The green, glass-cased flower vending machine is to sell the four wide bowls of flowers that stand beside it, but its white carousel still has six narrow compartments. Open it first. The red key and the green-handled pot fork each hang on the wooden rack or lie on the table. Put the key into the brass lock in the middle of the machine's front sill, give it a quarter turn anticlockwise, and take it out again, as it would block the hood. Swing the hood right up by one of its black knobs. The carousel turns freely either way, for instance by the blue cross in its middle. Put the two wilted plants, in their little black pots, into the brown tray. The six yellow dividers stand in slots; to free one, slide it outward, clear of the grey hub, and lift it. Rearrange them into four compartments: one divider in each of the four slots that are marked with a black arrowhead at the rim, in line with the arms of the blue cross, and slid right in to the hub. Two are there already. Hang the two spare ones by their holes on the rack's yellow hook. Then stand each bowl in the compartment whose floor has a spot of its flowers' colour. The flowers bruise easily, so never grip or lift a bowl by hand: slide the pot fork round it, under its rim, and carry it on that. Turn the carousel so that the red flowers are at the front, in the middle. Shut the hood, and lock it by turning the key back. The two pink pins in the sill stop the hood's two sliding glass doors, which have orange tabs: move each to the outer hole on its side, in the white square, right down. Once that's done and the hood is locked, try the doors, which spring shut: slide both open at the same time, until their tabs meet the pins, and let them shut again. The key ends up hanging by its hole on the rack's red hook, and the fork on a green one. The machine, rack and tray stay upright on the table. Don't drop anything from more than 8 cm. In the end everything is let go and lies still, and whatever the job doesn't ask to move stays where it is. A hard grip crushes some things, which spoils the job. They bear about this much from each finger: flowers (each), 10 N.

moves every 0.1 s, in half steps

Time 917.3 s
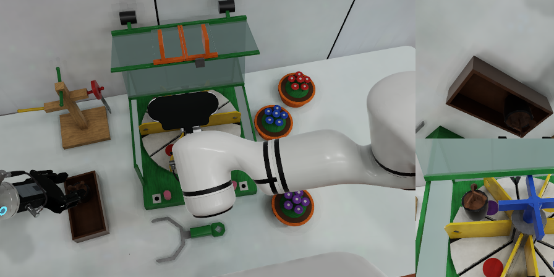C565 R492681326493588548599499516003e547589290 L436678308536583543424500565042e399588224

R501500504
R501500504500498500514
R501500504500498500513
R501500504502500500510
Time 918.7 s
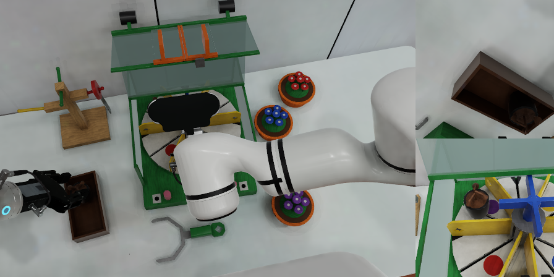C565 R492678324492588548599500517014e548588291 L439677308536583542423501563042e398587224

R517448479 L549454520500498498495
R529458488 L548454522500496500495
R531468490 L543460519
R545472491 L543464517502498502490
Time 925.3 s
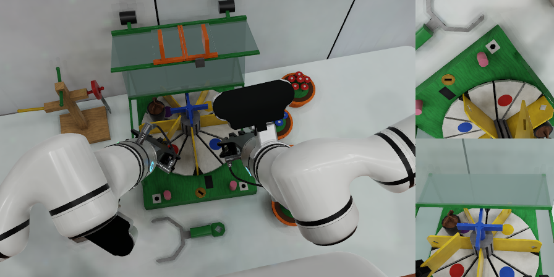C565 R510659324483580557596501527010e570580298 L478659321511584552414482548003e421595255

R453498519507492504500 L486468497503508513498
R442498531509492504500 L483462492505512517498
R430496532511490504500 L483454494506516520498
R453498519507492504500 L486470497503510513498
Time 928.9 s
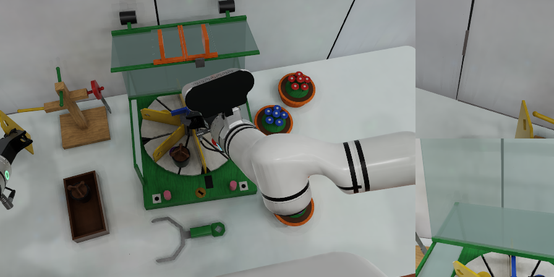C565 R494667345469567568591500541000e570594292 L407669330478565572590486541003e400578240

R500500498 L491520523497516516498
L501514516498512510498e506524493
L503508515499510506498e502524488
L500514508499508504498
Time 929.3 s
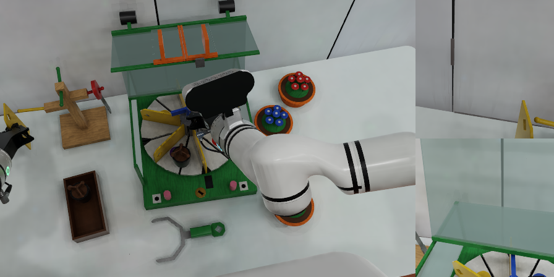C565 R494667345469567568591500541000e570594292 L406671334479564574594493532003e401581240

L500512510499508506498
L502508511499508506498
L504506511499508506498
L503506513499508506498
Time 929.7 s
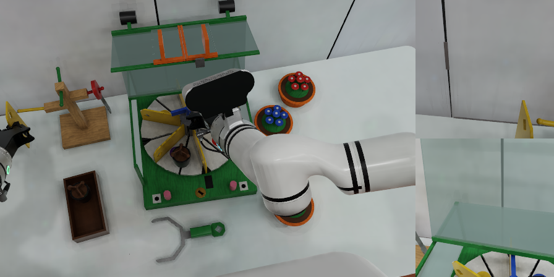C565 R494667345469567568591500541000e570594292 L406672336480564574596498527003e402582241

L503506513499508506498e505514497
L502504509499506504498e502514492
L502508498
L501506496
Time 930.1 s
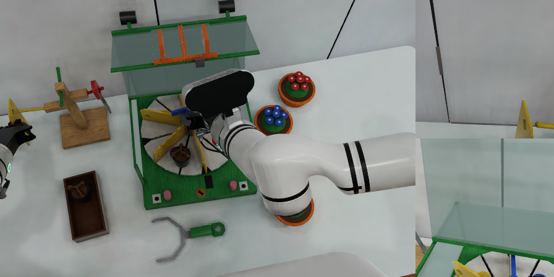C565 R494667345469567568591500541000e570594292 L406673337481564575597501524003e402584240

hold
hold
hold
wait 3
R501490496 L507500506
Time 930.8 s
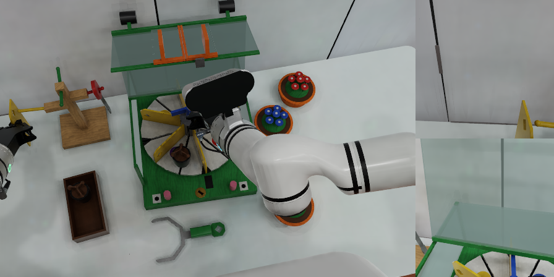C565 R494667345469567568591500541000e570594292 L406673337481564574597500524003e403584241

R502478490 L514500509
R506468491 L516500510
R508464493 L515500505
R506478499 L508500502e503512495
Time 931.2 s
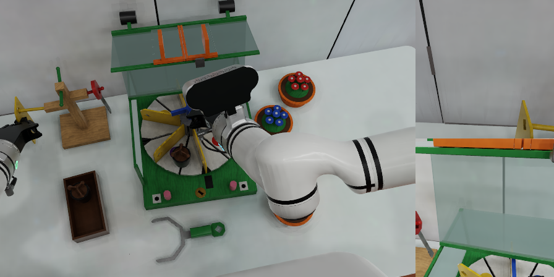C565 R495661343469567568591500541000e571592293 L409673339481564575597501524003e404585242

R504494503 L518502504506500501498e506524489
L522508503508500500498
L518508502
L510504502504498501498
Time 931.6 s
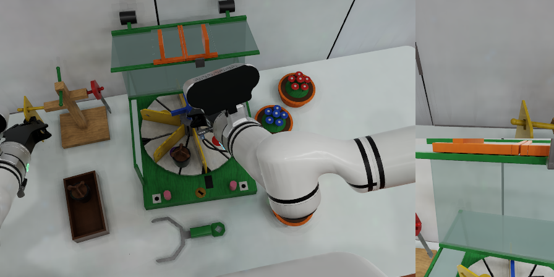C565 R495661343469567568591500541000e571591293 L412674340481561577597500524003e405590241

L511502504506498501498
L516506503
L510504502504500501498
L507502504e509518494
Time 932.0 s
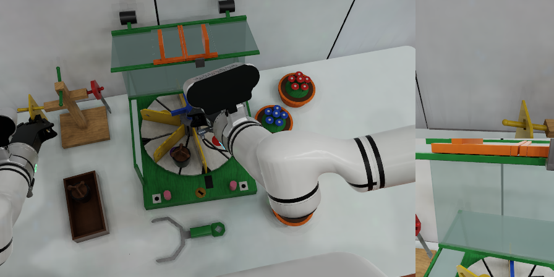C565 R495661343469567568591500541000e571591294 L415674341481558579597500524003e407593240

L510506502
L510506502502498500498
L510504502
L506502499502500500514
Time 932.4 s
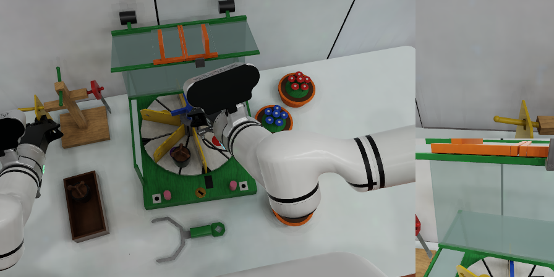C565 R495661343469567568591500541000e571591294 L417675341480557580597500524003e409596240

L500500500502500500510
L496500499500500500507
hold
hold
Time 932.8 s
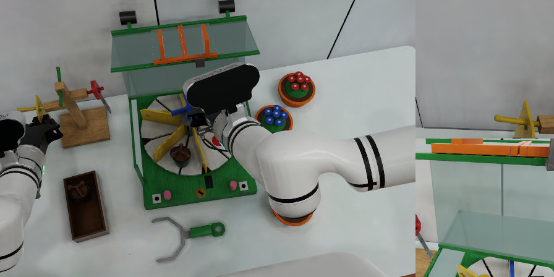C565 R495661343469567568591500541000e572591294 L416675341480557580597500524012e409596239

hold
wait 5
R516488503 L506486481
R532478505 L512472462
R552468513 L517476457498500498500
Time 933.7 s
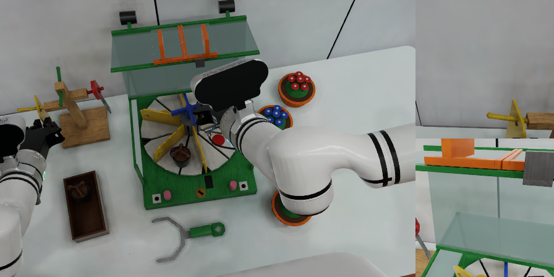C565 R499658343468567567591500542000e575589294 L419671336481557580597500523012e406594237

R564462515 L523482460499500496500
R548474514 L517490475
R534484511 L526490475499502496500
R525484505 L544484466498504491500
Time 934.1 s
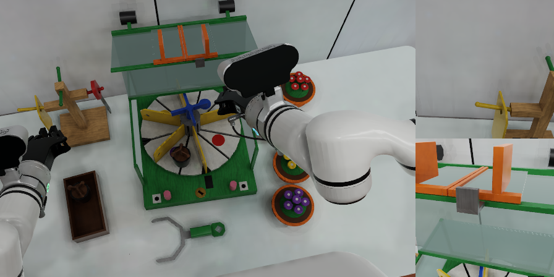C565 R507652345469567568591500542000e583584295 L426668330485558580598496521012e404593234

R527480508 L553486462498506491500
R518490504 L549486463497506493509e497508477
R508498502 L553484462497506493509
L555484460498504491506
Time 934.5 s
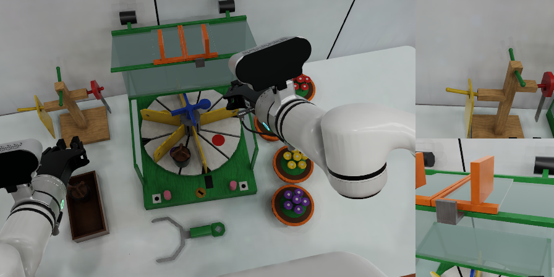C565 R510651346469567568591500541000e586582295 L438664323492560580598491516019e403593230

L534494474499504496500
L534494476498504498509
L548488467496506497509
L565486463497510493506
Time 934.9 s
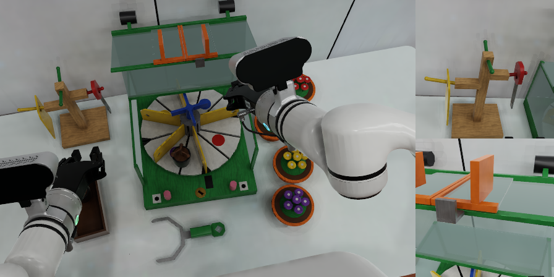C565 R510651346469567568591500541000e586582295 L447662317498561579599489512028e404595229

L536494477499504496500
L537496479496504499511
L553494472496508501511
L570492468496512497507e519528496
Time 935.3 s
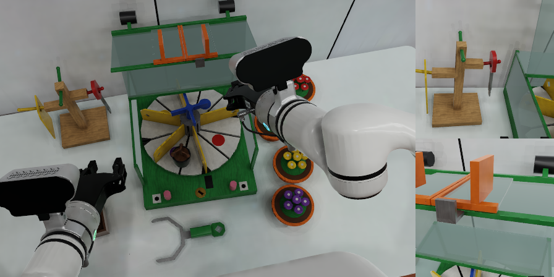C565 R510651346469567568591500541000e586582295 L457661311502563578599489506038e406597230

L541494482498508498500e513522488
L542502486496508499506
L557508483493512505506
L574508481493516503500
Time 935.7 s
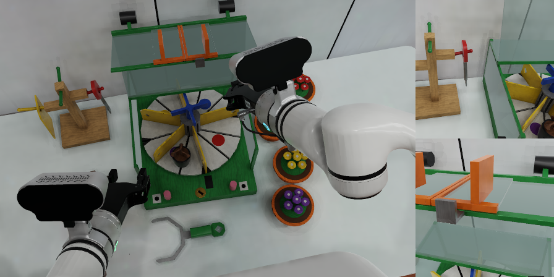C565 R510651346469567568591500541000e586582295 L467662307507566575600491499044e410601232

L566518495493516505500e535526526
L556526506492516509500e537524528
L547524508492512507500
L538516506493510503500
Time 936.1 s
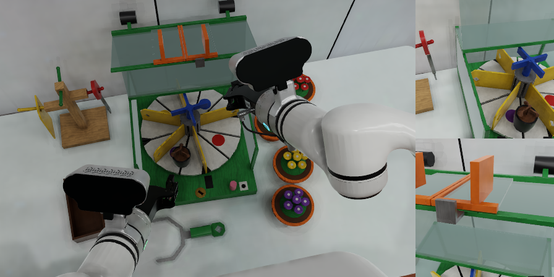C565 R510651346469567568591500541000e586582295 L477666307511571570599496488044e416605238

L525514509495508503500
L518516512497506504500
L516514510497504504500e515508507
L515510507498504502500e513508505
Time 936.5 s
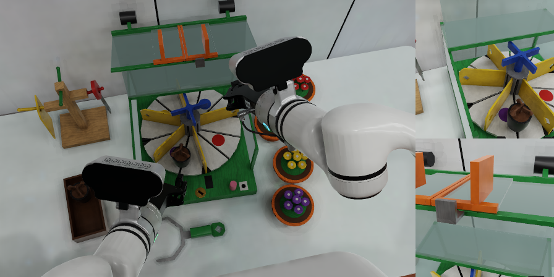C565 R510651346469567568591500541000e586582295 L480669309512573568599499484044e419605241

L513510505
L511510506498502502500
L511508506498504502500
L511506508
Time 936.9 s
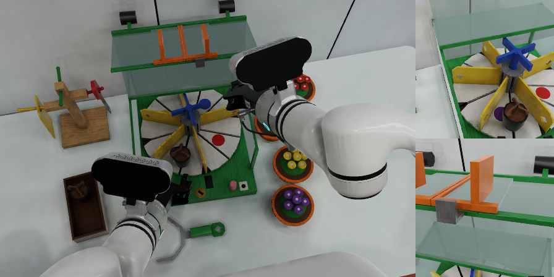C565 R510651346469567568591500541000e586582295 L482671310513574566598499482044e420605243

L507506506500502502500
L507502504
L504500501
hold
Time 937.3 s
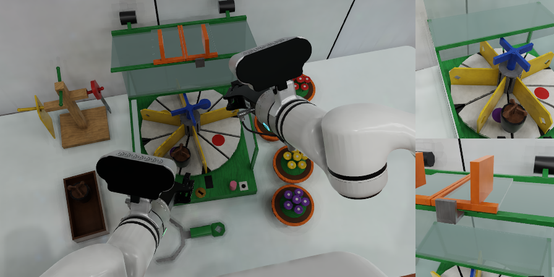C565 R510651346469567568591500541000e586582295 L483672311513574566598500481044e421605244

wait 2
L504512519
L506522538
L511524543500504498500
L513522537
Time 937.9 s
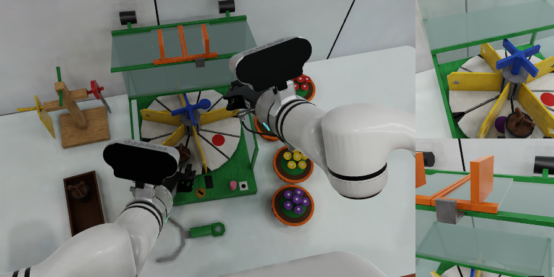C565 R510651346469567568591500541000e586582295 L483677318513574566598500480044e423605246

L508518530
L509508516
L508508512
L507512514
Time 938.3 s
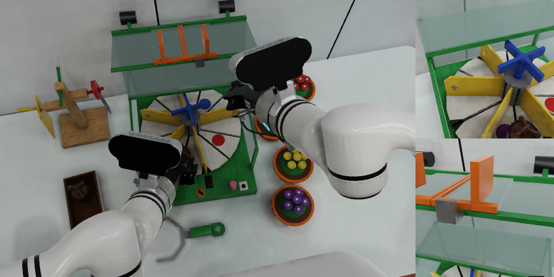C565 R510651346469567568591500541000e586582295 L484679322513574566598500480044e425605248

L505512513
L507508508
L507506508
L506508509
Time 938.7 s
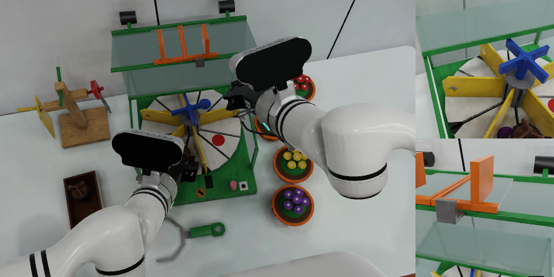C565 R510651346469567568591500541000e586582295 L485681323513574566598500480044e426605249

L506508511
L504508509
L505504505500500500494
L504500501500500500494
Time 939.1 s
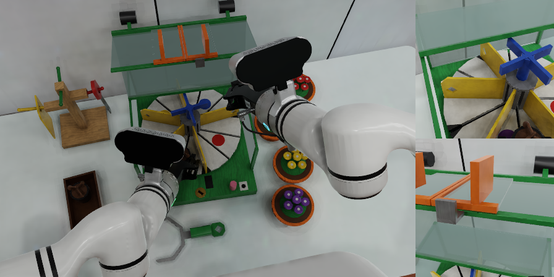C565 R510651346469567568591500541000e586582295 L485683325513574566598500480041e428606249

L504498501500500500488
L502500500500500500488
L502500500500500500488
L500500500500500500488
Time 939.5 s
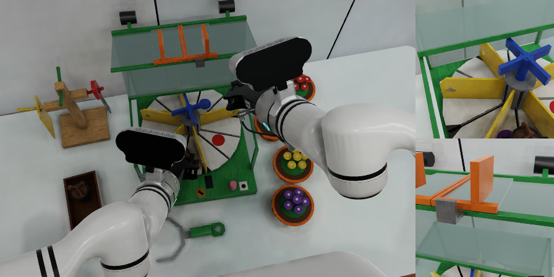C565 R510651346469567568591500541000e586582295 L485683325513574566598500480036e428606249

L500500500500500500494
L500500500500500500494
L500500500500500500494
L500500500500500500504
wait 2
R475510491495500497500 L500476498500502500500
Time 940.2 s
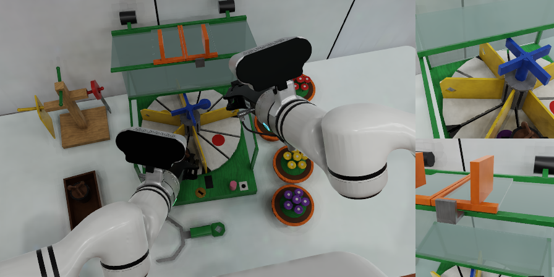C565 R510651346470567568591500541000e585583295 L486682324514574565598500480036e427605249

R452520484491500496500 L499452496500504500500
R432520474491498496500 L488436491500510500500
R432522474489500496500 L477434483500514502500
R432520474489498496500 L473436482501512504500
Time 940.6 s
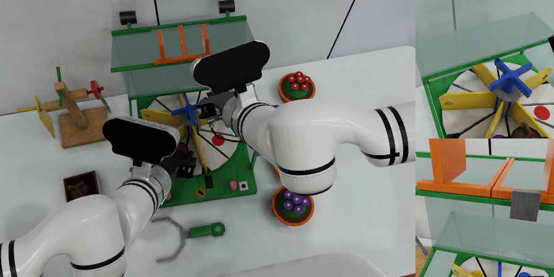C565 R498655342472573563591500540000e572584297 L485670321519575564596500472036e419597251

R444524476491498496500 L464442478501514504500
R454528478491500496500e449518491 L457448473499518504500
R455528478491500496500 L448450475499516504500
R469530483493498496500 L443462472500518502500
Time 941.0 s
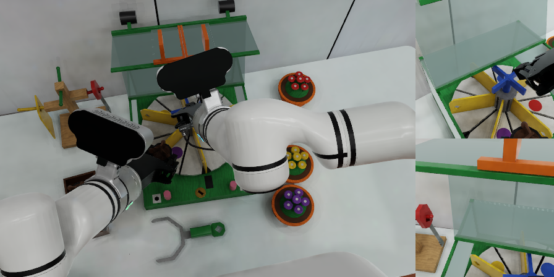C565 R489661339475577558592500540000e562586295 L478659315526575561591501459036e407584248

R480528490494498499500 L435474468500520502500
R487528493 L427482466500516502500
R491526494 L431496469500516502500e455432440
R494522499 L429510469500518502500
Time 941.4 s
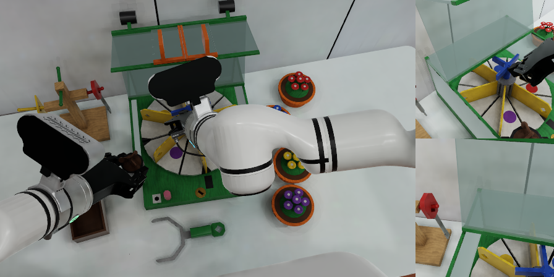C565 R487666338474578557591500541000e559588294 L466657308535575556584502445036e397570238

R500522502 L427516466498516500500
R504514499 L432524472498516500500
R509506496 L438532475500516500500
R513502499 L443534478500518498500
